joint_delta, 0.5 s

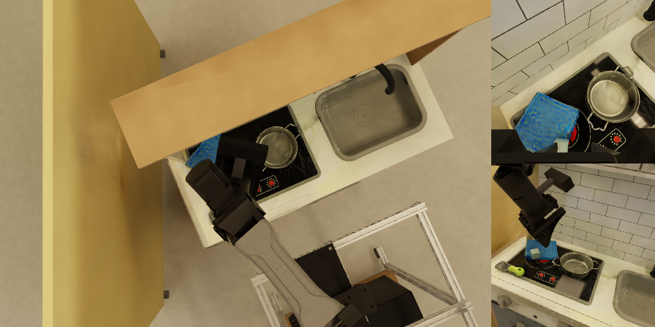R joints 18 102 72 -36 28 48, 384 73 85, 49 -33 -81, -59 -81 -3, 45. Camera 346 70 1032, 5 -2 -100, -40 -92 0

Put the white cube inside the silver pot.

R557570580412557609499
